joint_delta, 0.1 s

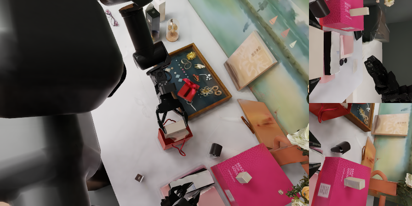R joints 70 -65 -3 -136 -39 -4 -24, 264 -246 204, 80 29 -53, 34 -94 0, 25. L joints 111 143 44 -92 54 -35 -9, 295 -31 174, -2 -95 -31, -100 2 0, 76. Camera 150 -193 936, 13 36 -93, 94 -34 0

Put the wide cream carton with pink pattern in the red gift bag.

R500500500500500500500501 L512508503518500493496488
